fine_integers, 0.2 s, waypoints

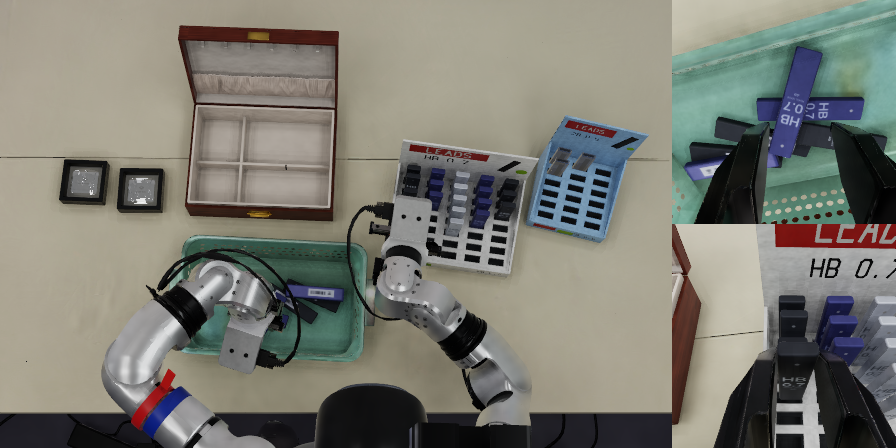R 397 -62 118, 89 -12 -43, -13 -99 1, 19. L 231 149 71, -2 0 -100, 28 96 -1, 34. Camera 1 35 1367, 28 1 -96, 3 -100 0
39726,-6178,11778,25929,-1558,16306,1934,23065,14944,7145,-4438,-30927,47,3418

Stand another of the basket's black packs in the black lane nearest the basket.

39741,-6426,11854,25930,-1540,16347,572,22590,15247,6312,-7766,-30643,-611,3356
